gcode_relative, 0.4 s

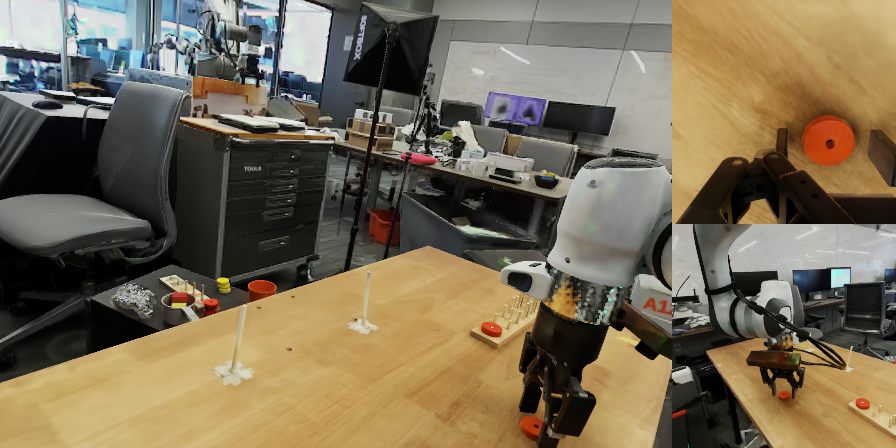R 434 56 13, -1 0 -100, -65 76 1, 58. Camera 338 607 385, 64 -71 -29, -71 -69 14

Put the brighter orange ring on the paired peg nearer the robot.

G91 G1 X0.1 Y0.0 Z0.4 A0.0 B0.0 C0.0 S57.9
